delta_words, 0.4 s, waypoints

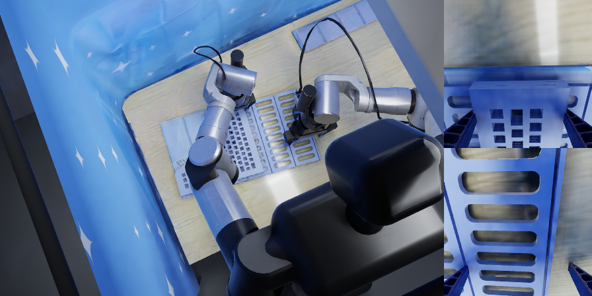R 272 1353 292, -5 99 -11, 96 8 27, 103. L 32 1345 380, 1 100 0, 96 -1 28, 86. Camera 1373, 0 98 19, 100 0 0

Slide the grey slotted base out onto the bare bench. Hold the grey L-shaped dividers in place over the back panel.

R right 12 down 1 away 4 tipaway 0 open 1 L right 0 tipaway 0 close 41
